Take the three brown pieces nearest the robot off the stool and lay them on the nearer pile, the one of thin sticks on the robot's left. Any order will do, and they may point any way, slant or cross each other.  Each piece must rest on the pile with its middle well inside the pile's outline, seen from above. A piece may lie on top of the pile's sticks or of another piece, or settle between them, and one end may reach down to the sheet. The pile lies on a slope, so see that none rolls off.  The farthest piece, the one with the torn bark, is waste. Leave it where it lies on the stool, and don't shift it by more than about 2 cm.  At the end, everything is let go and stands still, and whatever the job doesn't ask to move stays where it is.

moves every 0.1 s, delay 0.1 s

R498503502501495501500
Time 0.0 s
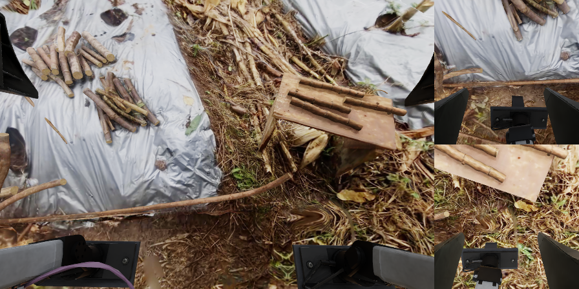C564 R593566304504589546600497496087 L411566308499589546600501499087

R497506505503490502500
R493510510506481504488
R490511512509474506488
R486510511511469507484
R483508512513465508491
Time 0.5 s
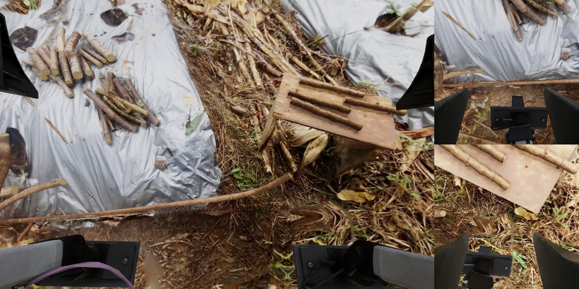C564 R592573308491588547599502516072 L411566308499589546600501499087

R482507513515463508486
R481507514516462508491
R481508515516462509486
R482509517516462509491
R483514519515462509487
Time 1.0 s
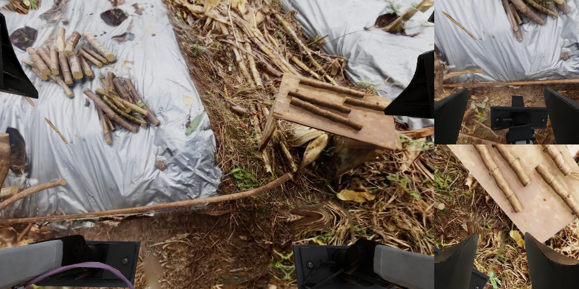C564 R587579313462579548583506555051 L411566308499589546600501499087

R483517519515463509491
R483523517514466509489
R484527517514468509493
R487529514512477507495
R490529512511485506500
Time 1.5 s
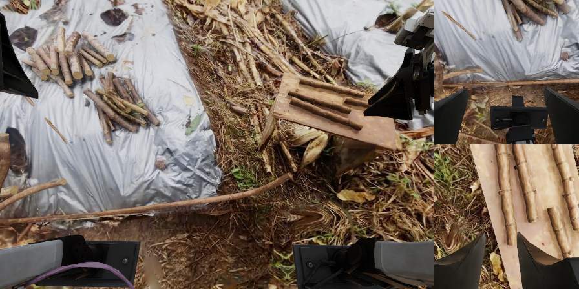C564 R582591318438570535554505584037 L411566308499589546600501499087

R492520508508491505500
R492513505505495504500
R494505505504497504500
R495501504503498504500
R495498504503499504500
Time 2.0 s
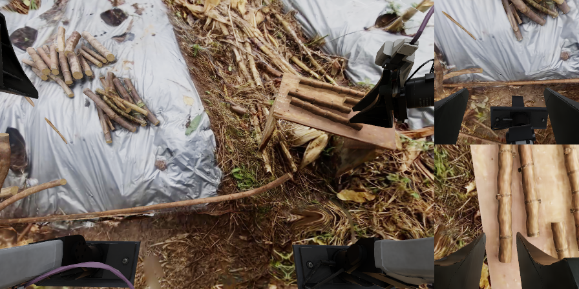C564 R581598320436568535549502587036 L411566308499589546600501499087

R495498503503499504500
R495498503502499504500
R495497503502499504500
R495497503502499504500
R495497503502499503500
R495497503502499503500
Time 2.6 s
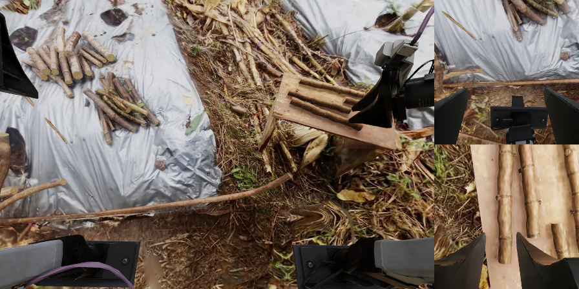C564 R581598320435568535548501588036 L411566308499589546600501499087

R496497503502500503500
R497497503502500503500
R497498502502500503500
R497498502
R497498502
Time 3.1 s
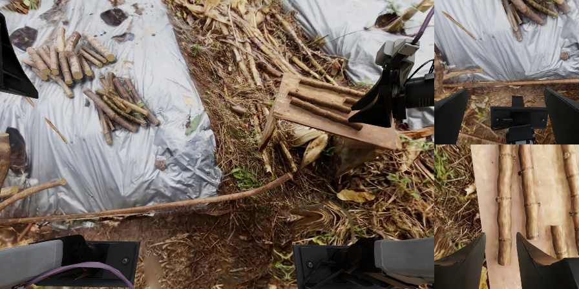C564 R580598320434567535548501588036 L411566308499589546600501499087

R497498502
R497498502
R497498502
R497498502
R498498502
R498498501
R498498501
hold
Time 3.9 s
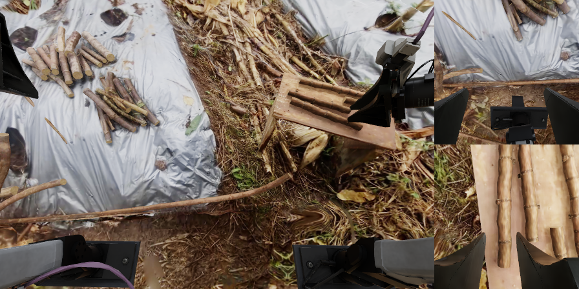C564 R580598320433566536548501588036 L411566308499589546600501499087

hold
R500510499500499500500
R500520497
R500526496
R500525497500498501500
R500521498
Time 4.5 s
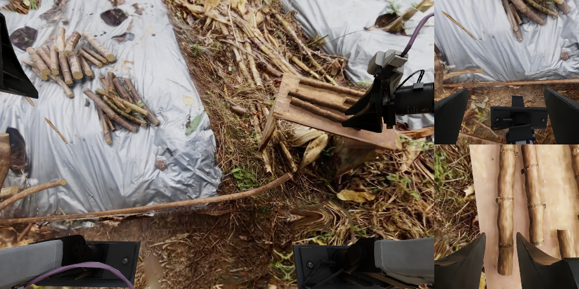C564 R579605320433565535547501588036 L411566308499589546600501499087

R501519499
R501512500
R501511498
R502511497497500498464
R503511496497500497464
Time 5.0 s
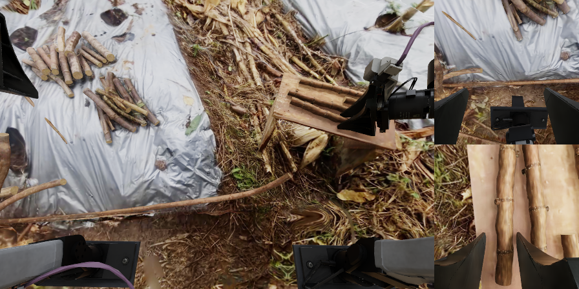C564 R578607321430562537547500588018 L411566308499589546600501499087

R505511496497500496483
R505511496496500496484
R505511496496500496484
R504501495497500496490
R504491493496500496490
R503477495497500496490
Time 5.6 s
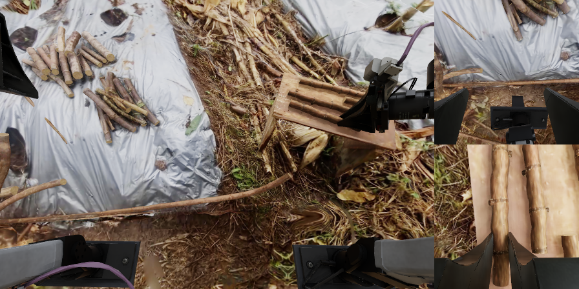C564 R578607319430562535546502589017 L411566308499589546600501499087

R504463500500501495490
R503458510504501495490
R498460511504501496490
R497472507503500496490
R498483504502500497490
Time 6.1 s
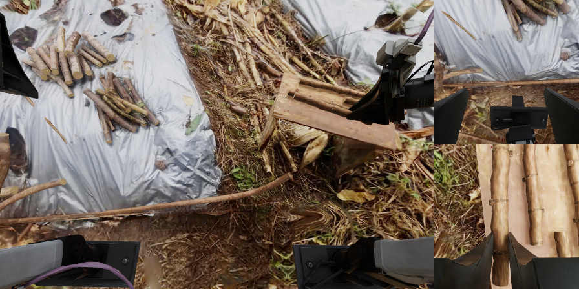C564 R578596320431564534546502589017 L411566308499589546600501499087

R500489502501501497490
R501490502501501497490
R501490502501501497490
R501489502502500497490
R500489502502500497490
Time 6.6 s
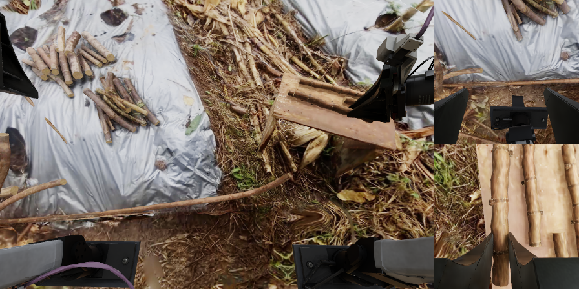C564 R578596320431564534547503588017 L411566308499589546600501499087

R500489502502500497490
R501490502502500497490
R501489502502500497490
R500489502502500497490
R501489502502500497490
R501490502502500497490
R488490503503501498490
R475491504504502499490
R451493501503504502490
R436494496501506504490
R426494493498508507490
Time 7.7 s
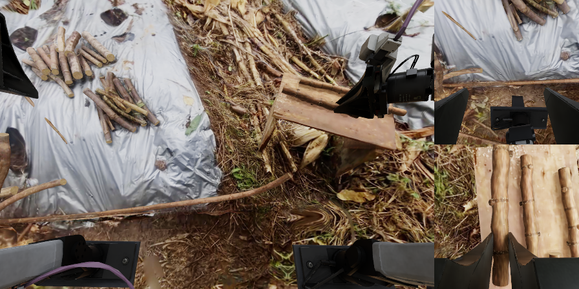C564 R565596325431561539545493589017 L411566308499589546600501499087

R425497492496511508490
R426500492494513508490
R428502493492514508490
R431503496493515507490
R433503500495516506490
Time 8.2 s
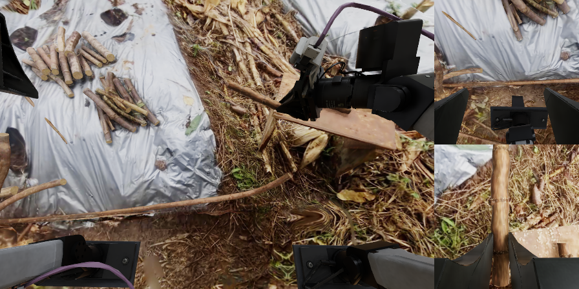C564 R530596325426552543547494588017 L411566308499589546600501499087

R434503503496517506490
R434507507496517505490
R435513509496518504490
R435511512498517504490
R433500516502517506490
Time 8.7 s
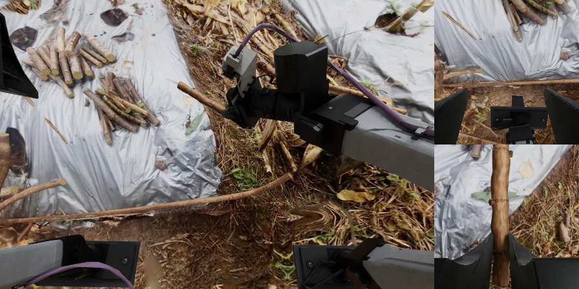C564 R498602323426548548554498584017 L411566308499589546600501499087

R430490520505517508490
R429486520506517508490
R428487520505516508490
R428487520506516508490
R427487519506516509490
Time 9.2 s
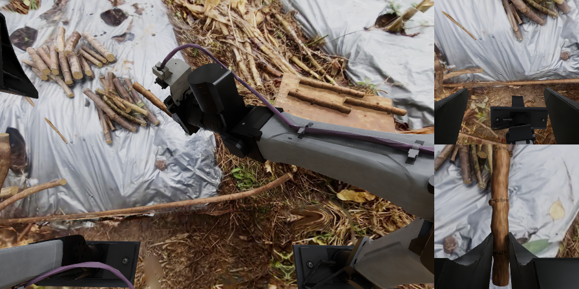C564 R466605326428541556561498579017 L411566308499589546600501499087

R429489519506515509490
R431492519506514509490
R440499521505513508490
R447506521504511507490
R460510520503510505490
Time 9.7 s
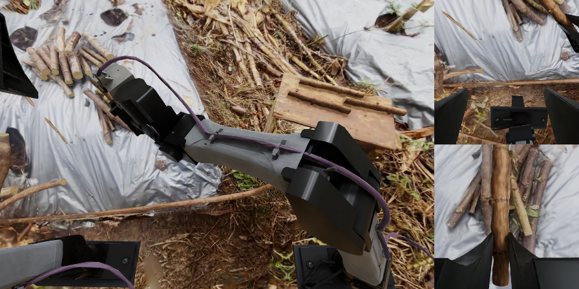C564 R436609331430533563567499575017 L411566308499589546600501499087

R469511518502508503490
R479504514502507503490
R484496511503506504490
R490488508503506504490
R494485506502506504490
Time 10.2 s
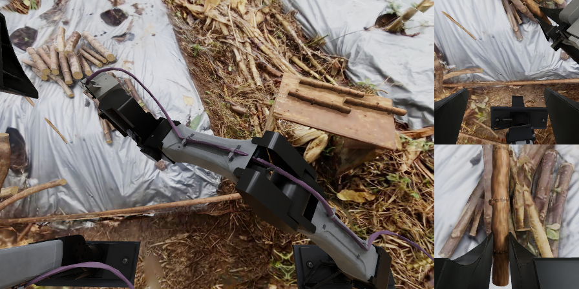C564 R428618336432532566569498573017 L411566308499589546600501499087

R496486504502505503490
R497487504502505503490
R497488504502505503490
R497488504502505503490
R497488504502505503490
R497488503502505503490
R497488503502504503490
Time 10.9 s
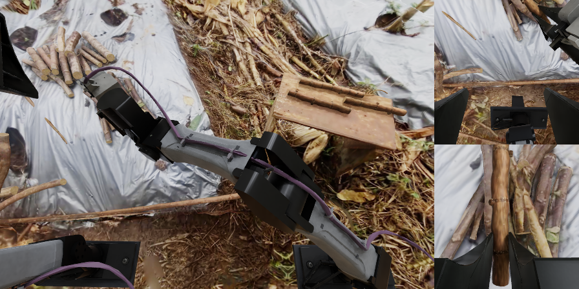C564 R428616336432531567570498572017 L411566308499589546600501499087

R497490502501504502490
R498491503501503502490
R498491503501503502490
R498493502501503502490
R498493503501503502490
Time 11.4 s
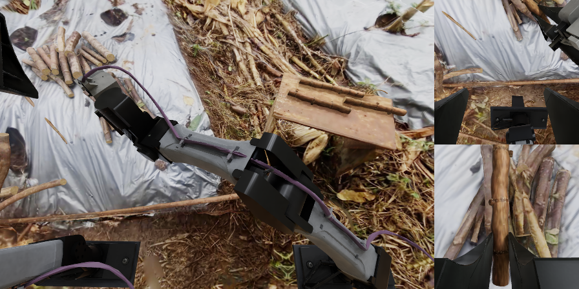C564 R428616336433531567571498571017 L411566308499589546600501499087

R498493502501503502490
R498493502501503502490
R499493502501503502490
R498493502501503502490
R498494502501503502490
R498493502501503502490
R498493502501503502490
R498493502501503502490
R497498507501503502490
R496503513500503501490
R497509512
R500514510
R501509507
R501503506
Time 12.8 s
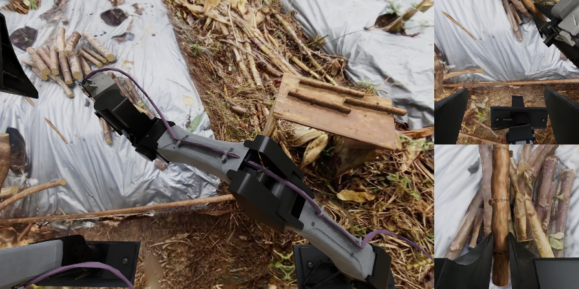C564 R426618338433531568571499570017 L411566308499589546600501499087

R501503506500502501514
R502503506500502501513
R502503506500502501511
R501505504
R501505504
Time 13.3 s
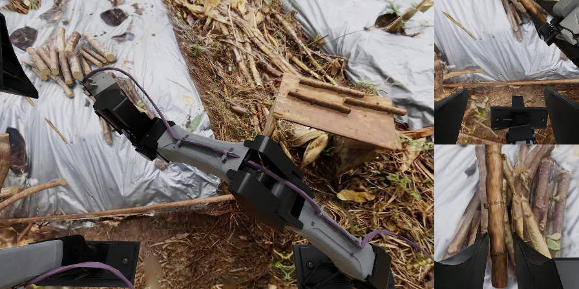C564 R426618338434530569572498569029 L411566308499589546600501499087

R501505504
R501494504
R500483504
R500463502502499503500
R500445503505499505500
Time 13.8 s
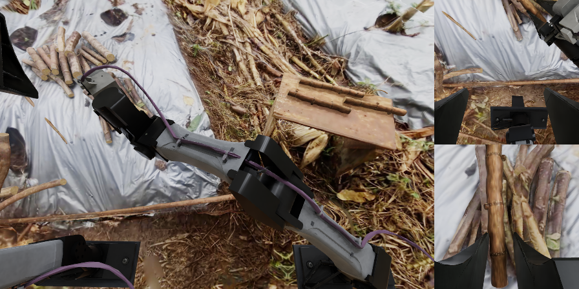C564 R426616339434531569572498569029 L411566308499589546600501499087

R517437502504498504500
R533422502505496505500
R557425501503495503500
R574434504502495502500
R583452503501494499500
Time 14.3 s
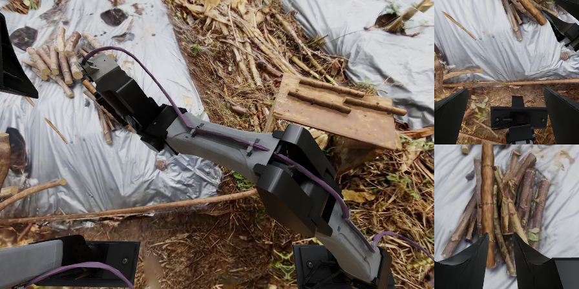C564 R440602338432531567570499571029 L411566308499589546600501499087

R583469499499493496500
R580478494498491495500
R579479491498490495500
R579477490499490496500
R579475490499490496500
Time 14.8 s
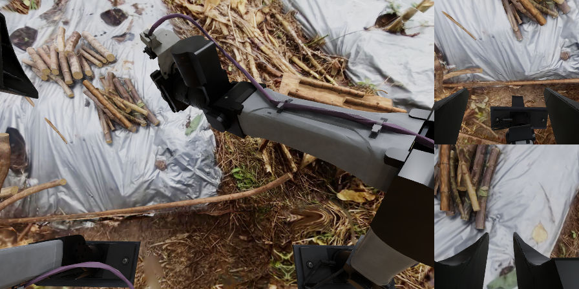C564 R474597339432541561567499574029 L411566308499589546600501499087

R578477489499489496500
R577479488499489496500
R577481487500488496500
R576482487500488496500
R575482486501487496500
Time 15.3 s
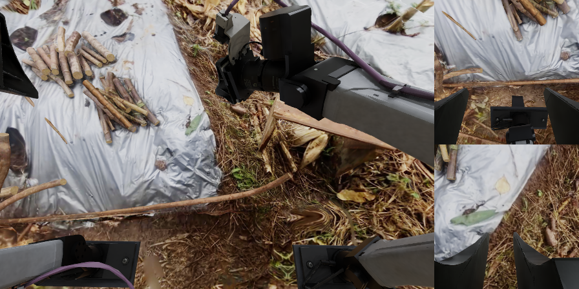C564 R508593338433552553563501578029 L411566308499589546600501499087

R574482486501487496500
R572481487502486497505
R570476491504486497505
R568468495508485498500
R568468498510485498500
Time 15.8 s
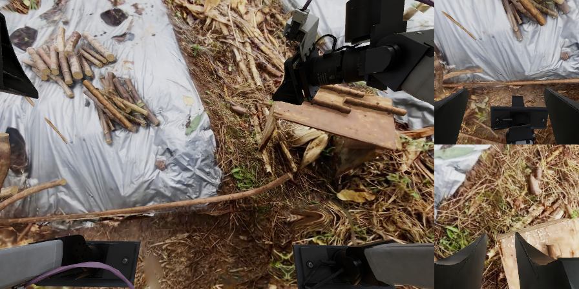C564 R543592333434564541558508581033 L411566308499589546600501499087

R568475500509485497500
R568483503508485497500
R561496505509485497500
R554505507511486497500
R534517505511488498500
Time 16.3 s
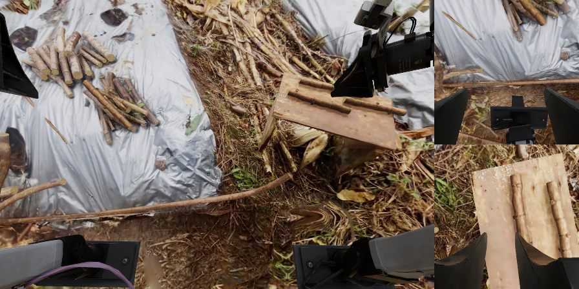C564 R572590331434568532550509586033 L411566308499589546600501499087

R519523505510491499500
R506520500507494501500
R500518496503496502500
R499510495501498503500
R498504495501498503500
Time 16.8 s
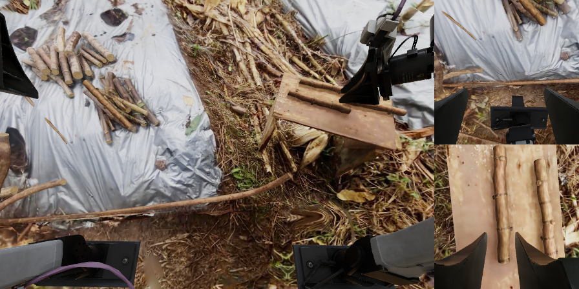C564 R577597333434568532544500590033 L411566308499589546600501499087

R498502495501499503500
R498502495501499504500
R498501495500499504500
R498500495500499504500
R498500495500499504500
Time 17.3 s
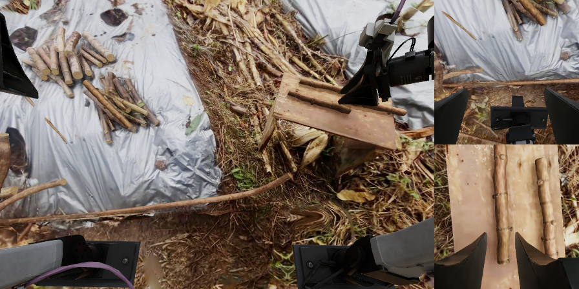C564 R577598333434568532543500590033 L411566308499589546600501499087

R498500495500500504500
R498500495500500504500
R498500495500500504500
R498500495500500503500
R498500495500500503500
R498500495500500503500
R502510491499496505500
R507520487499493506500
R506527489500494505500
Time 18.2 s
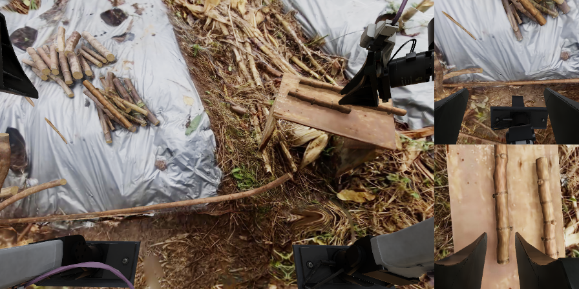C564 R579599332432566531542501591033 L411566308499589546600501499087

R502530493501495504500
R497525496502496503500
R497520497501498503500
R497513496500499503500
R497511495
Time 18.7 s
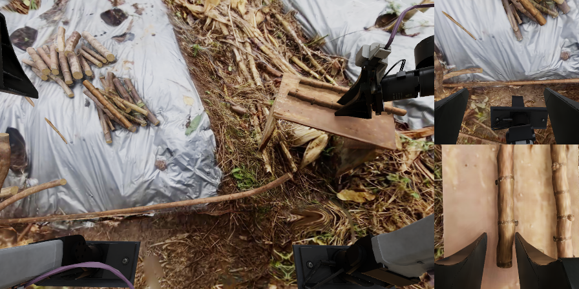C564 R579607331429563530539501592033 L411566308499589546600501499087

R498511494498499500467
R500511494498499499467
R500511493497499499483
R500511493497499499483
R500511493497499499483
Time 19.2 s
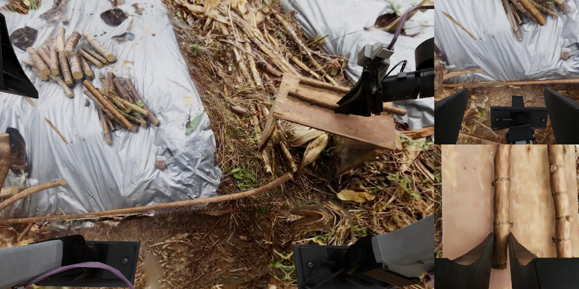C564 R579607331428562531540501592017 L411566308499589546600501499087

R500500492498499499490
R499490490498499498490
R498475494498499498490
R499460498499499497490
R498455511504499496490
R494460518505499496490
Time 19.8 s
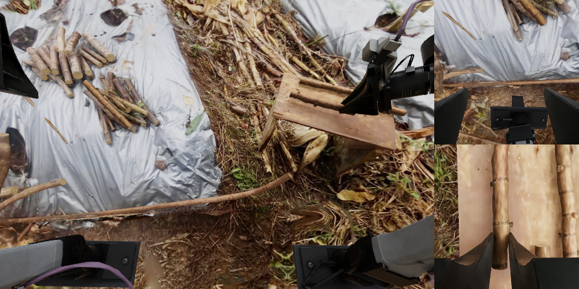C564 R580599330429565528539503592017 L411566308499589546600501499087

R493476512502500498490
R495488506
R497493501
R497493501
R497492501
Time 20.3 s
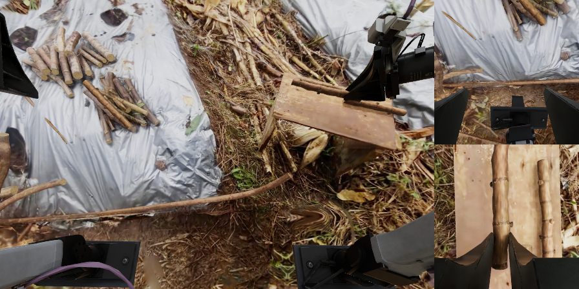C564 R579595332431566529539501592017 L411566308499589546600501499087

R497492502
R497492502
R496492502
R496491501
R496491501
R496491501
R496491501
R496491501
R497492501
R497493501
R498495501
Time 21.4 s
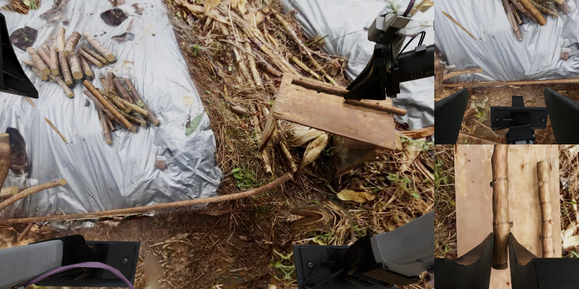C564 R578594332431566529539501592017 L411566308499589546600501499087

R498496501
R498496500
R498497500
R498497500
R498497500
R498497500
R498497500
R498497500
R498497500
R499497500
R499497500
R499497500
R499497500
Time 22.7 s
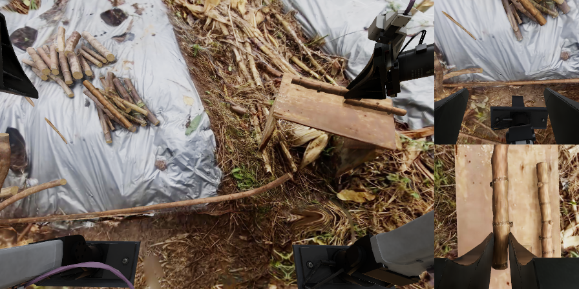C564 R578594332431566529539501592017 L411566308499589546600501499087

R485498501502501502490
R471499502502502502490
R447500497501503505490
R431498492500506506490
R422496489498508508490
R420499486495511509490
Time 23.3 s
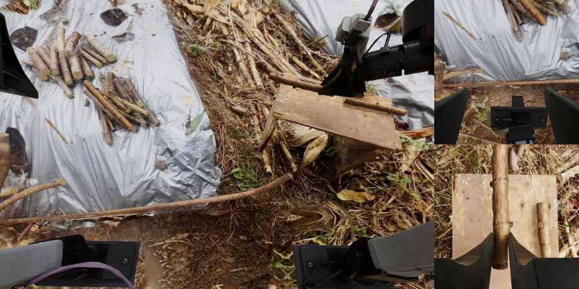C564 R556594337429560535538491592017 L411566308499589546600501499087

R424505487492513508490
R427510487490515507490
R430511490491516506490
R433510493493516505490
R434509497494517504490
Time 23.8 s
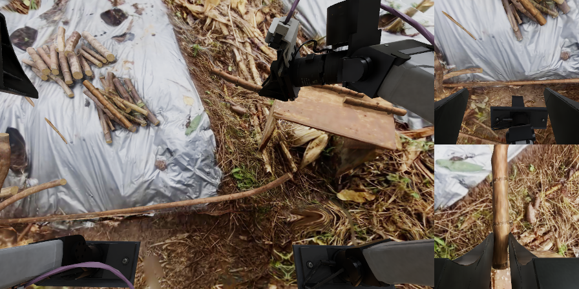C564 R519595336425552540544494590017 L411566308499589546600501499087

R435511501496517504490
R435519504495517503490
R435523508495517502490
R434515513498517502490
R432504517502517504490
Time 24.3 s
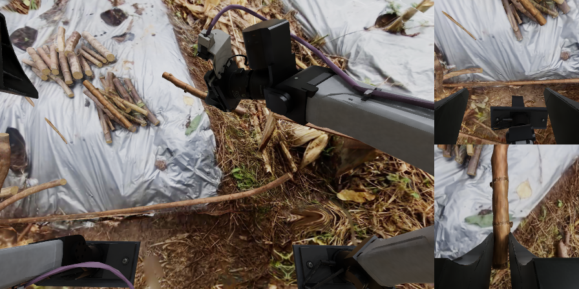C564 R486600334426550545552500586017 L411566308499589546600501499087

R431499518504517505490
R431501517504517505490
R433506518504517505490
R434508519504516505490
R442515522504514504490
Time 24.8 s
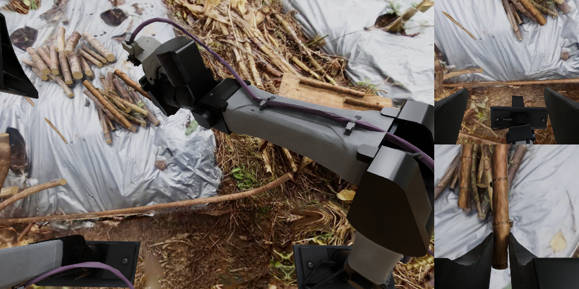C564 R452602336427543554560500580017 L411566308499589546600501499087

R449521524503513503490
R463526524502511501490
R473528523501509500490
R485520519502508500490
R491512516502507500490
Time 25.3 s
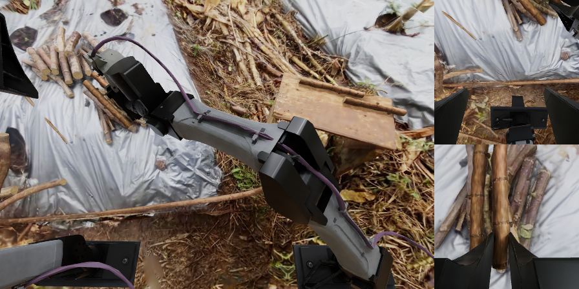C564 R434613342430541559565500576017 L411566308499589546600501499087

R497503512502506500490
R499499510503505501490
R502499508502504500490
R502501508502504500490
R502501508502504500490
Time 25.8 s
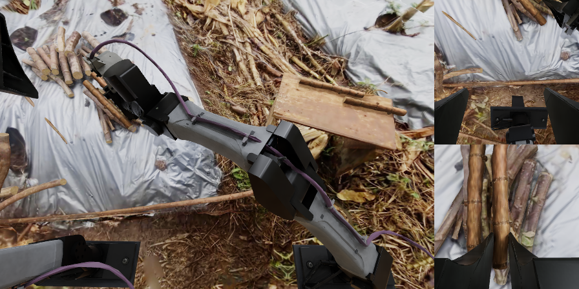C564 R433613343431540560565500576017 L411566308499589546600501499087

R502502507502504500490
R503503507502504500490
R503503507502504499490
R503503507502504499490
R503503507502504500490
R503503507502504500490
R503503507502504499490
R503504507502504499490
R503503507502504499490
R505509511501505498490
R506516514501506498490
R506521514501506498490
R507524514501506498490
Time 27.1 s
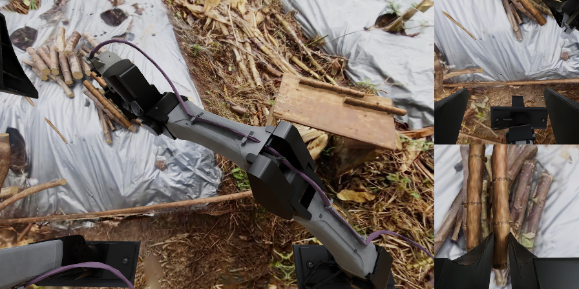C564 R433615343431541560566500575017 L411566308499589546600501499087

R507517513502505498490
R508512512502505498490
R509512511502505498514
R509512512502505498512
R509514511501505498510
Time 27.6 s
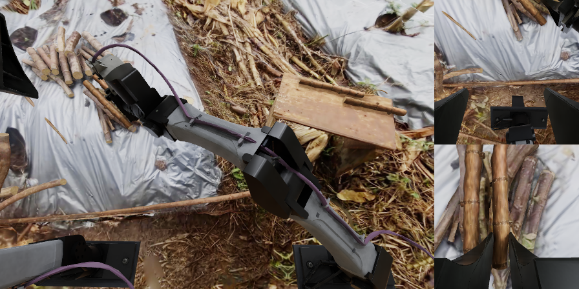C564 R432616344431539560566500575028 L411566308499589546600501499087

R510515510501505497500
R510515510501505497500
R510516510500505497500
R510505510501505497500
R510494510501505497500
R510473510502504500500
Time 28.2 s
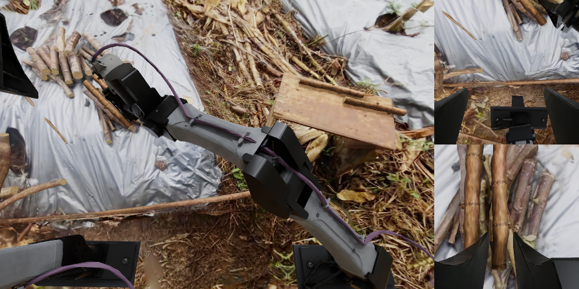C564 R432617344432542560566500575028 L411566308499589546600501499087

R507448512505504504500
R520434511507503505500
R532423510507502506500
R558432506506501503500
R577445508505501500500
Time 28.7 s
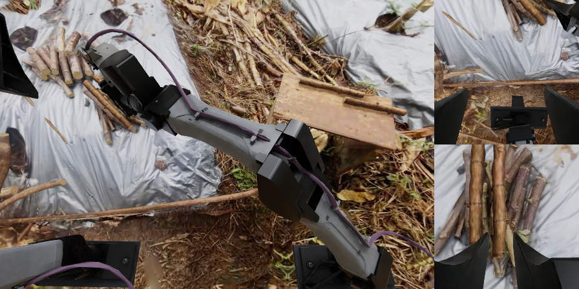C564 R438603342431540560566500576028 L411566308499589546600501499087

R589465507503501496500
R590479505501500494500
R587487500501499494500
R585488497501498494500
R585486496501498494500
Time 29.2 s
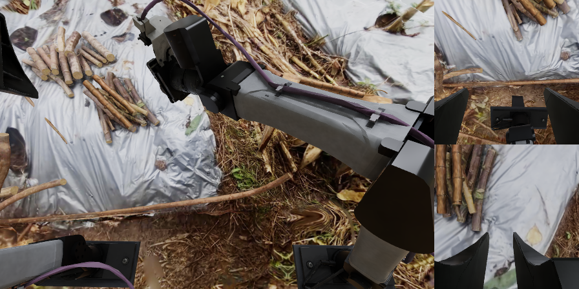C564 R473595342434546560567498575028 L411566308499589546600501499087

R586485496501497494500
R586486495502497494505
R585489494502497493505
R583490493501496493500
R582491493501495493500
